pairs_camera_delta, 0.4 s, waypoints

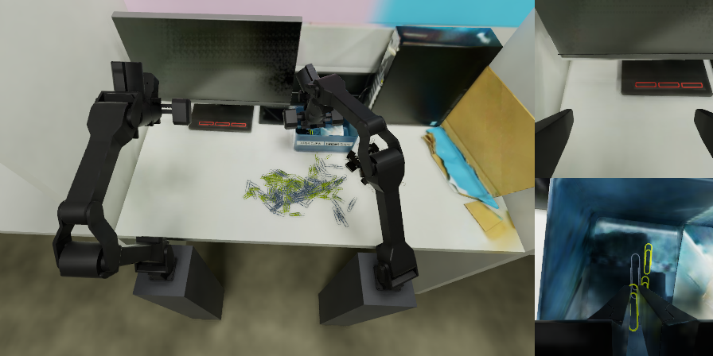R 143 -173 981, -2 23 97, 100 -8 4, 4. L -277 -182 765, 1 -30 95, 100 4 0, 86. Camera 830, 0 -51 -86

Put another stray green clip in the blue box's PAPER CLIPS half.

R: position x=+7 y=+13 z=+26 rotation rx=-1.7 ry=+0.9 rz=+1.8 grip=-4 | L: position x=+0 y=+0 z=+0 rotation rx=+0.0 ry=+0.0 rz=+0.1
